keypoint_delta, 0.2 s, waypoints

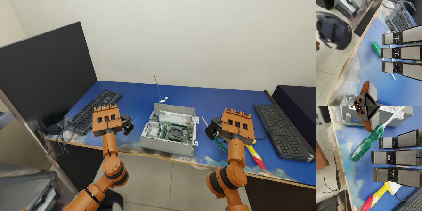R 277 579 484, -27 96 -5, -92 -27 -27, 17, tips -133 -57 128, -132 -93 125, -90 -102 116, -70 -128 104. L -200 599 540, 15 99 -6, -89 16 42, 47, tips -135 60 128, -143 115 128, -117 140 127, -92 164 116. Base. Camera 701, 0 62 78, 100 1 0

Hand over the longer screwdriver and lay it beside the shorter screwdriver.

R514529522540499476545512484i500500500 L481524538463492474460509485t500500500i501499500m501499500r501499500 B500500500
